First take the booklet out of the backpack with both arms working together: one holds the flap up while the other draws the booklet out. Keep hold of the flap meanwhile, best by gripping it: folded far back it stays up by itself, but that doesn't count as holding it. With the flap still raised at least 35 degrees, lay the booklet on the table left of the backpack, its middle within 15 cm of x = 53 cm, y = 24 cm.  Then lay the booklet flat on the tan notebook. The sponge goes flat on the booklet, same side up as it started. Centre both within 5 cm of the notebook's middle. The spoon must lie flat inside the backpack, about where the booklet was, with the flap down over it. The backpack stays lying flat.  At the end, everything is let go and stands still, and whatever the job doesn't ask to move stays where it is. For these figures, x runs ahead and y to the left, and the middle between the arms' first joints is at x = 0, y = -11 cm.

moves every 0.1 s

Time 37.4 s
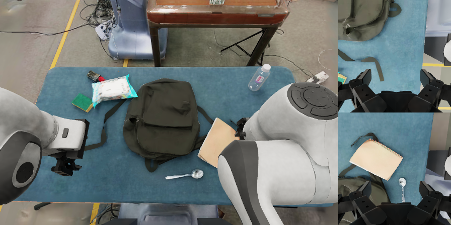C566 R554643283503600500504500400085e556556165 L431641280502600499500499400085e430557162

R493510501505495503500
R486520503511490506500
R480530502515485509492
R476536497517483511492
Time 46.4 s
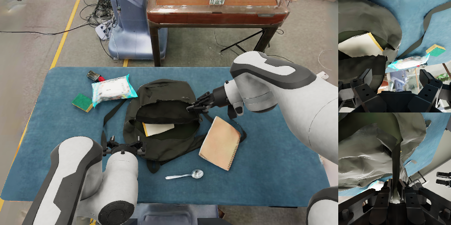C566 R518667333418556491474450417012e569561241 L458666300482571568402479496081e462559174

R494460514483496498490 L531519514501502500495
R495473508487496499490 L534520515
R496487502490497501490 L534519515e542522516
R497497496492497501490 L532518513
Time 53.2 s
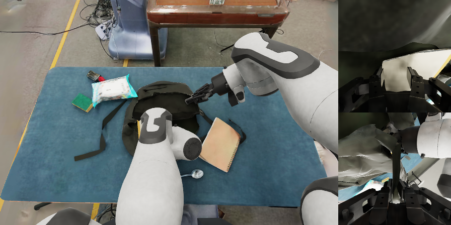C566 R516659335418555481477439424012e569563244 L490708321468583545405473483041e480571225

R502500501 L494500500
R502500501 L494500500
R502500501 L494500500
R502500501 L497500499496504502500
R502500501 L501500498492509503500
L504500497489513503500
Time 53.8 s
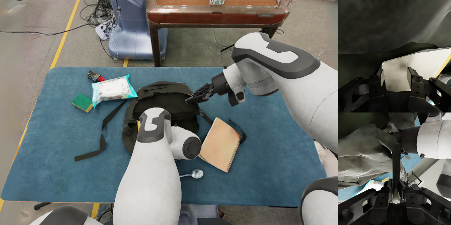C566 R517659335418555482477439424012e569563244 L490708321470585543405471489041e478570226

L507499497487515503500
L509500496487516504500
L511500495487516504500
L507499496491512507500
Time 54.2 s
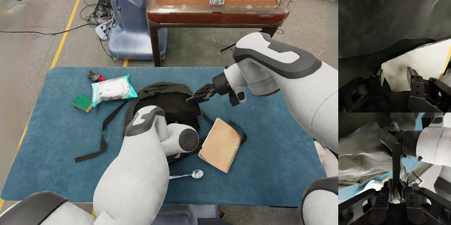C566 R517659336418555482476439424012e570563244 L491708319473589536405469507041e473568230

R498500499 L503498497496507509500e508502494
R498501499 L501497498498503513500e517506489
R498501499 L500496499499501517500
R498501499 L501495503499499521500
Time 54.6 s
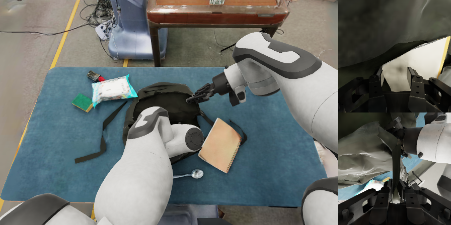C566 R517659336418555482476440424012e570563244 L490708317467589533408462512041e473568229

R498501499 L503495507499498524500
L504495510499498526500
L506496512500498527500e546536492
L507497513501498528495e549542491
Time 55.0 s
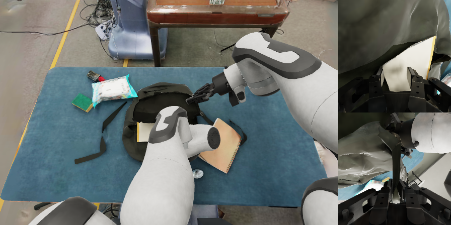C566 R517659336418555482477440424012e570563244 L490706315445579527420441512040e481573227

L508497513502498528495
L508496514504499529494
L507495515505499529500
L504495515504499527495
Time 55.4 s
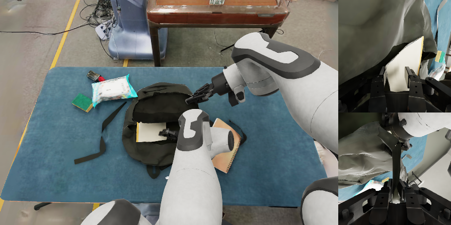C566 R517659335418555481477440424012e569563244 L490706314426563525438422510033e491583225

L501494515504498526500e540556492
L502495515504498519494e530544493
L502499514504500513500
L503502513504501508500
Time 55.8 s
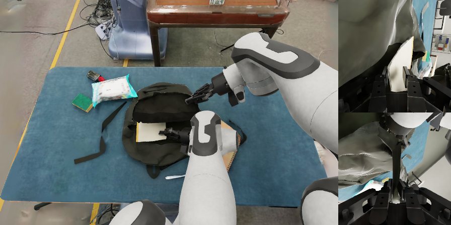C566 R517659335418555481477440424012e569563244 L489705315417550523450414509026e497591224

L505499512504502505500
L510495512504502503500
L513492512504502502500
L512492509504502502500
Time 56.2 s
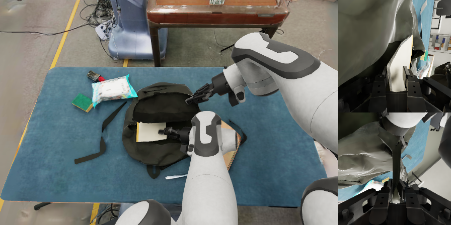C566 R517659335418555482477440424012e569563244 L489705317416548524452412508026e499594224

L509496506503502502500
L504499502
hold
L499501499500500502500
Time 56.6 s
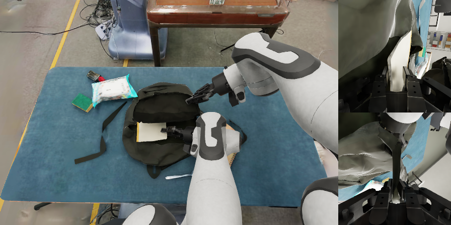C566 R517659335418555482477440424012e569563244 L491704318415546526454411507026e500596223

L500498499500499503500
L500497499500499503474
L501498499500499502474
L500499499500500501477
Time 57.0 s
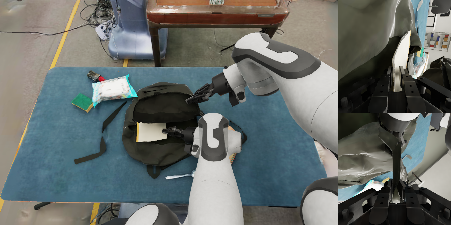C566 R517659335418555482477440424012e569563244 L492704318414543526457410506012e501597223

L498499499500500501487
L498500499500500500491
L498500499500500499491
L498500499500500499491
L498500499
L498500499
L498500499
L498500499
L498500499
L498500499
L498500499
L498501499
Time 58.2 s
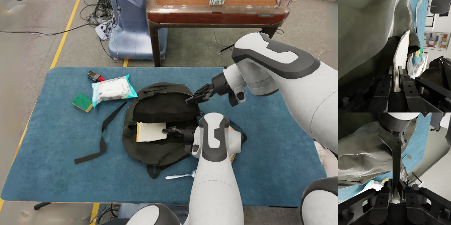C566 R517659335419555481477440424012e569563244 L491703318413543526457410506009e501597223

L498501499
hold
hold
L499502500
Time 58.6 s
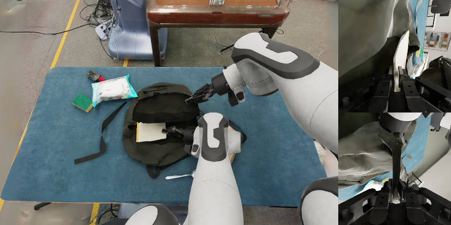C566 R517659335419555481477440424012e569563244 L491703318414543526457410506009e501597223

L500502500
L500503500
L500503500
L502494496501503504492
L504485492503507508492
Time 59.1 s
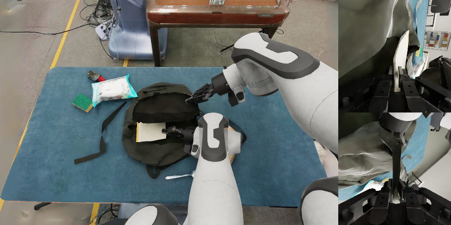C566 R517659335419555481477440424012e569563244 L491703317414542527458410507008e501596222

L505479485503510510492
L506475478504511511492
L506476468502511508493
L505477461501510505493
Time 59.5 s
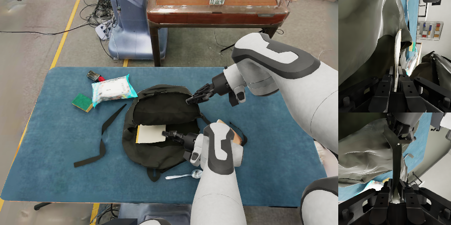C566 R517659335419555482476440424012e569563244 L491700314414535536465407508007e501594217

L503478455500510503494
L501478454500509501494e488468456
R499499504 L500480448500508500494e484466456
R499499504 L501478450501508499494
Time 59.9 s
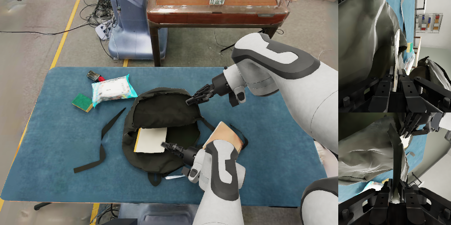C566 R517659335419555481477439424012e569563244 L491696298416534543468406512006e498585206

R499499503 L502481463502506499494
R499499502 L501480466502504498494
R498499502 L501478467503503497494
R498499501 L501478473503502497494
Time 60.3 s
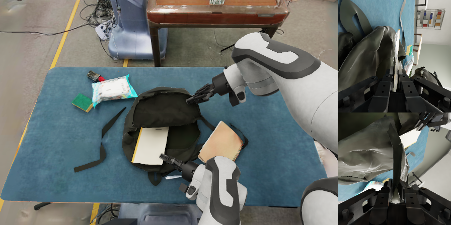C566 R517659335419555481476440424012e569563244 L490693286419535547467406513006e493578198

R498499501 L496474470504500497494e477475478
L492470468505498497494e472473479
L492472473505498498494
L482471481504496499494
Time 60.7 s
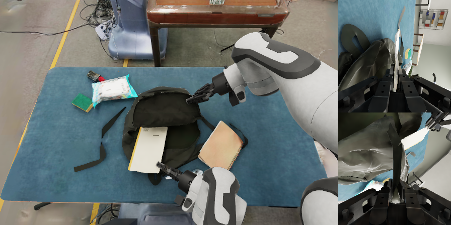C566 R517659336419556482476440424012e569563244 L487689277420537548464407511006e486571194

L472471489503495499494
L464469496503494500494
L459469501502494500494
L458470503502494500494
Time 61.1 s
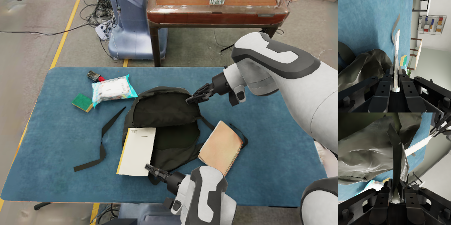C566 R517659336419555482476440424012e569563244 L475684275418536544463407508006e478564196

L459471503502494500494
L473475502502496500494e470481505
L474479505502496500494e474485505
L472481509503496500494
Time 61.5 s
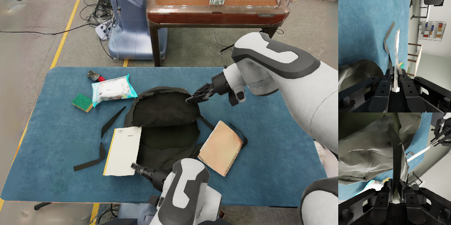C566 R517659336419555482476440424012e569563244 L464681276416538539462408507006e471559199

L468483512504495500494
L464488517504494500494
R503502498 L461492521505492499494
R504502498 L461497525505492499494
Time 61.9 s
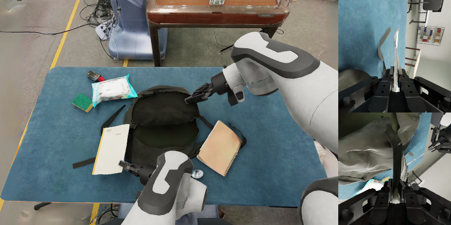C566 R516659336418554482476440424012e569563244 L450680278414538534461408505006e465557203

R504502498 L463501529505492498494e514507504
R504502498 L464502532505492499494e523512503
R503501498 L464502536505492500494
R503501498 L475498533505495502494
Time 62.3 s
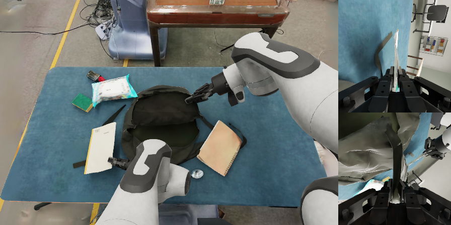C566 R516659336418554482476439424012e569563244 L439684281413542527457410501006e466557206

R502500498 L474498535505496503494
R502500498 L472499537505496504494
R502500498 L467500540505495504494
L465504542504496504494
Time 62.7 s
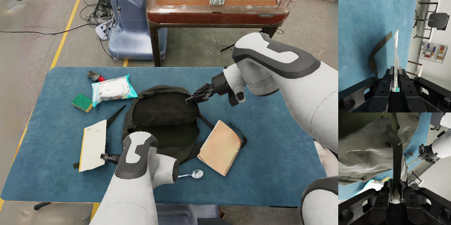C566 R517659336418554482477439424012e570563244 L428688286412544520455411495006e472561210

L466508544504497505494
L476506541503499505494e543536518
L480510541503501506494
L483515542502502507494
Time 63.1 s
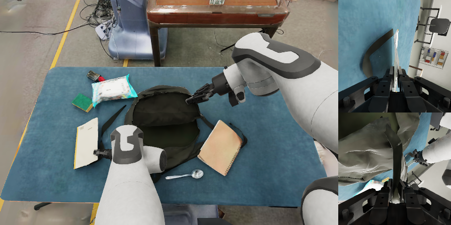C566 R517659335418554482477439424012e570563244 L419693291412545517453412492006e478567215

L491517538501503509494
L497517534500502511494
L504517529497502504494
L509519527494502497494
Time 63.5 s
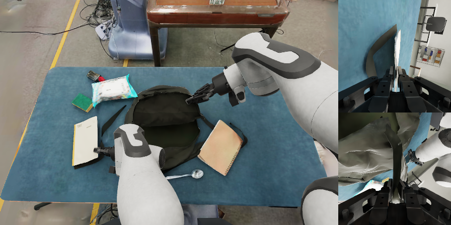C566 R517659335418555481477440424012e570563244 L416701295411541517457410494007e486575221

L509517526493502488514
L507516525493502481508
L507512523494501479520
L507505519496500480513
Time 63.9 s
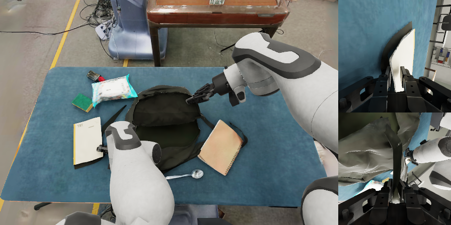C566 R517659336418555481477440424012e570563244 L417708297419556515443418500022e483575226

L514497516498500487510e481484503
R498500500 L521492515499501493500e489488495
R498500500 L521491515500502497500
R498500500 L523481514
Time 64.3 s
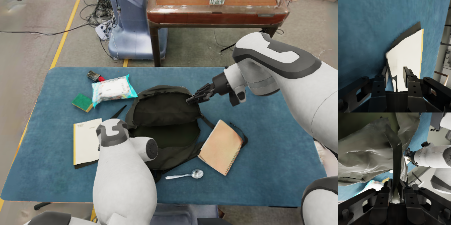C566 R518659336418555482477440424012e570563244 L421708298425565514435424500028e478570227

R498500500 L526472513
R498500500 L520472512
R498500500 L513475512
R498500500 L506481511
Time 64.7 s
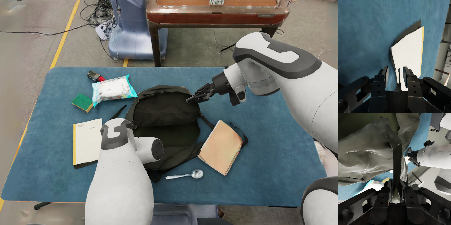C566 R517659336419555482477440424012e570563244 L427705298426566516434425501028e475567224

R498500500 L501485511499500503500
R498500500 L499486511499500504500
L501488511500500503500
L502491510
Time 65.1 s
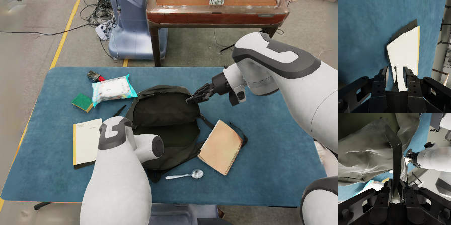C566 R517659335419555481477440424012e569563244 L426702299425565514435424501028e474566223

L503495508
L501498504
hold
L498501500
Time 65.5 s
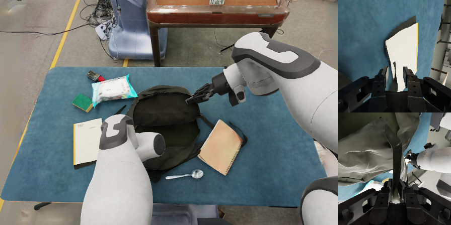C566 R517659335419555481477440424012e569563244 L427701301425564515435424501028e475566222

L498501500
L498501500
L498501500
L498501500
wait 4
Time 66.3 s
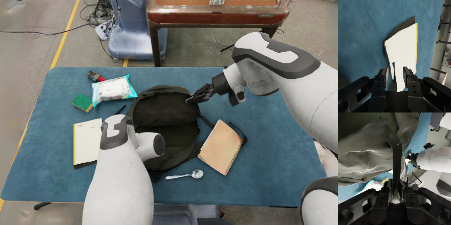C566 R517659335419555481477439424012e569563244 L426701301424564515436423501028e475566222

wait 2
L506499498504498493500
L511498495508496487500
L516496492511493480506
L519495486512492476506
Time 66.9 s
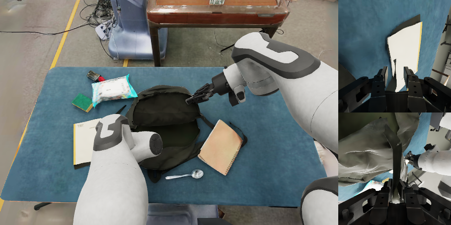C566 R517659335419555481477439424012e569563244 L428700302429569517430429493032e472564220

L522495482512492474507
L523496480512492473500
L525498478512492472505
L526500478511491471500
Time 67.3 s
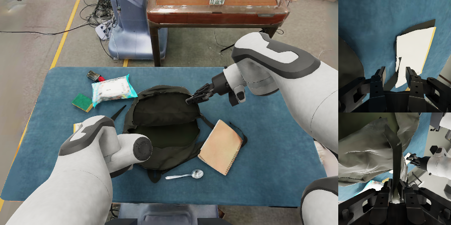C566 R517659335419555481477439424012e569563244 L431696300444579524417448479038e459556216

L528502477510491471506e444479485
L529504477510492471500e469488482
L528504478510492472505
L524501480511492475500
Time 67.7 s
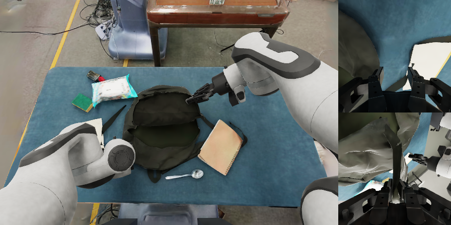C566 R517659336419555481476439424012e569563244 L438695297467590530408477468044e449552211

L522498481512491478500
L521495482512490480500
L525491482511489484505
L529489481510488486505
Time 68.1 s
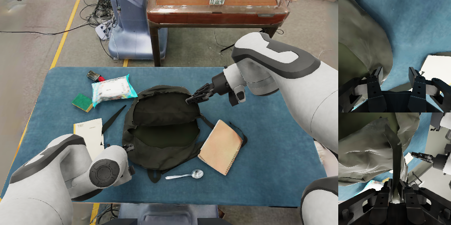C566 R517659336419555482476440424012e569563244 L445693294483591538409500459049e452552205

L537486481508486490500
L542485481506486493500
L536488483504488496500
L536489482502487499500
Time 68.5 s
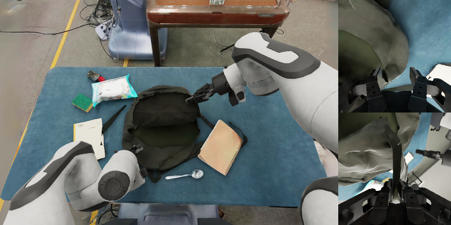C566 R517659336419555482476440424012e569563244 L457688291486589542414511449050e451551195

L535489482500486502500
L536488482499486503500e482498476
L540487484499485504500
L542488485499484504500
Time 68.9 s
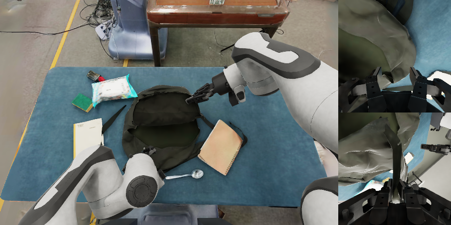C566 R517659336418555482476439424012e569563244 L469683287479589541421509439050e447551187

L540491487499484504500
L541496487499483505500
L542501486498482505500
L538506487497483504500
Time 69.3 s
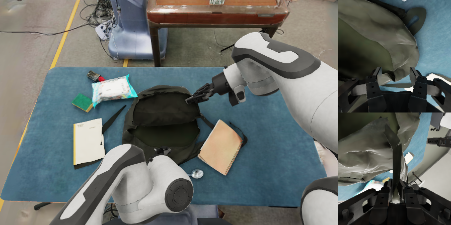C566 R517659336418555482476439424012e569563244 L481679284469587539431508428050e447551187

L540512487496481504500
L541517488496479504500
L534518492496482503500
L538523494496480502505
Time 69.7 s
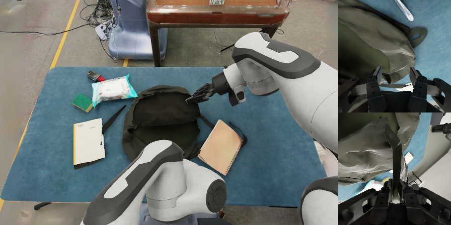C566 R517659336418555482476439424012e569563244 L492680280458584534443505418051e448551200

L539526494496478502505
L534525496496481501500e490524610
L539529494495479501500
L541531492496478503500
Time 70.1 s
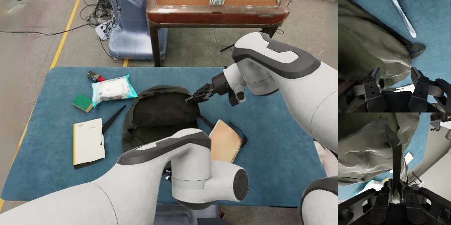C566 R517659336418555482476440424012e569563244 L501683278451584524460502408055e447555225

L534527494498481503500
L537528494499481504500
L538529494500479506500
L532524497500482506500
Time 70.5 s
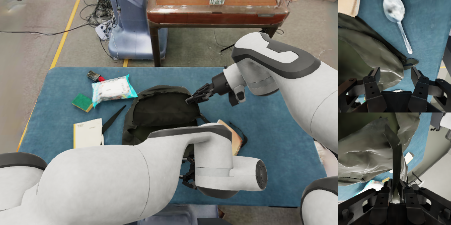C566 R517659336418555482477440424012e569563244 L512689275445582514477501403055e453565241

L534526496500481506506
L533525496499481506506
L531524496499481505500
L523520497499485504500
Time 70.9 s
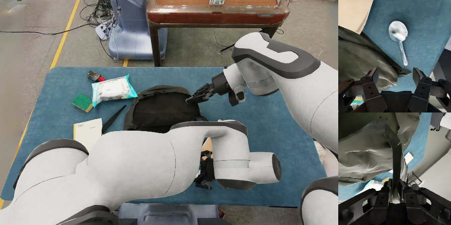C566 R517659336418555482477440424012e569563244 L521693273441580505492500400061e461574249

L519518497499487504500
L515516497499488505500
L514514497500488505500
L513513497500489504500e520524508
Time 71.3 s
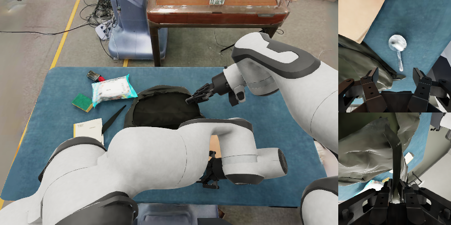C566 R517659336418555482477440424012e569563244 L526696272439579499501500400061e466580252

L512513497500490504500
L510512498500491504500
L508511498500492504500
L508511498500492504500
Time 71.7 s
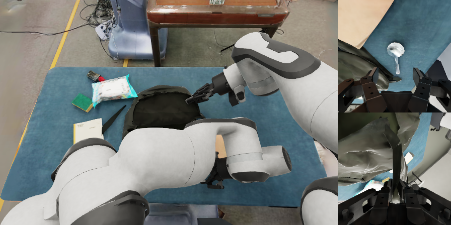C566 R517659336418555482477440424012e569563244 L529697271438579496506500400061e470583252

L506511498500492504500
L503510499500494503500
L501510500500495503500
L499509500500496503500
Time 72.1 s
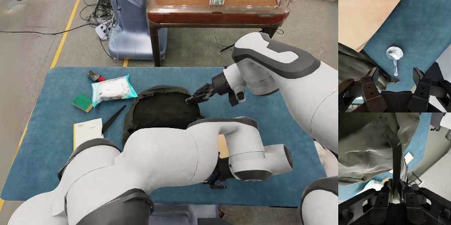C566 R517659336418555482477440424012e569563244 L531698271438578494509500400061e471586253

L498508500500496503500
L498507499500496503500
L497507499500497503500
L498507499500497502500
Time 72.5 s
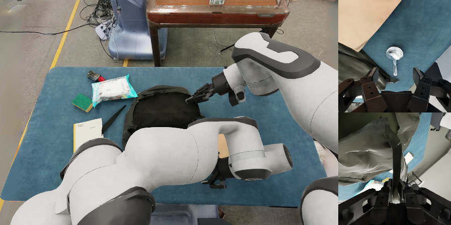C566 R517659336418555482477440424012e569563244 L531699271437577493511500401061e472587253

L499506500
L500503501
hold
L500498501
